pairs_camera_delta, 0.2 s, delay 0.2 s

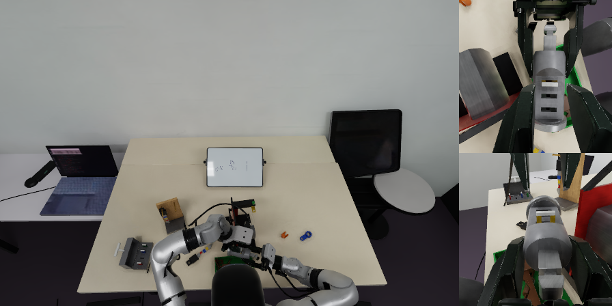R 59 379 855, -96 -15 25, 28 -70 65, 36. L 37 339 823, 47 69 56, -27 71 -65, 25. Camera 1009, -2 -67 -75

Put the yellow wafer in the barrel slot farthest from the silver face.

R: grip=-36 | L: position x=+0 y=-3 z=-2 rotation rx=-0.7 ry=+0.2 rz=-0.5 grip=+1
